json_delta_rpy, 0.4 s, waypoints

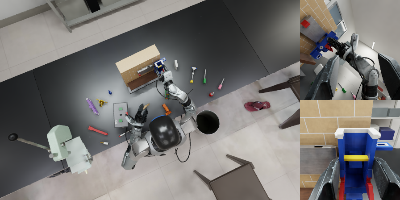R 382 -150 204, 100 6 0, 6 -100 -1, 41. L 195 33 190, 58 -61 53, -75 -17 64, 52. Camera 17 69 1189, 20 -8 -98, -41 -91 -1

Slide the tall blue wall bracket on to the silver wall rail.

{"right": {"position": {"x": 2.3, "y": 0.0, "z": 0.8}, "rotation": {"roll": -0.8, "pitch": -0.4, "yaw": -0.2}, "grip": 0.35}, "left": {"position": {"x": -0.1, "y": 0.1, "z": 0.0}, "rotation": {"roll": 0.1, "pitch": -0.1, "yaw": 0.1}}}
